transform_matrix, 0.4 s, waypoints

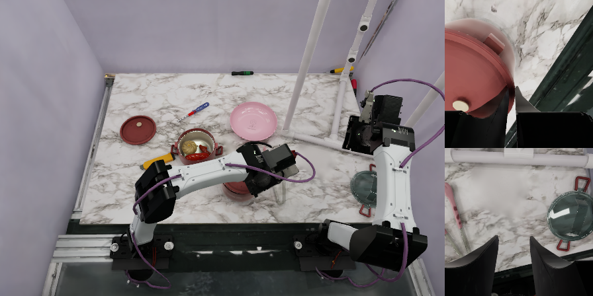R 259 -370 222, 54 -14 -83, -25 -97 1, 39. L 156 -71 121, 15 -26 -95, -92 -39 -4, 8. Camera -169 51 972, 49 -2 -87, -1 -100 1
right matrix: 0.805 -0.247 0.540 0.259 -0.202 -0.969 -0.142 -0.370 0.558 0.005 -0.830 0.222; gripper: 0.039
left matrix: 0.363 -0.919 0.153 0.156 -0.882 -0.392 -0.262 -0.071 0.301 -0.040 -0.953 0.121; gripper: 0.008

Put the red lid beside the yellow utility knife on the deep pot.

right matrix: 0.806 -0.252 0.535 0.258 -0.205 -0.968 -0.145 -0.369 0.554 0.007 -0.832 0.222; gripper: 0.038
left matrix: 0.363 -0.916 0.174 0.158 -0.882 -0.397 -0.253 -0.067 0.301 -0.062 -0.952 0.109; gripper: 0.000
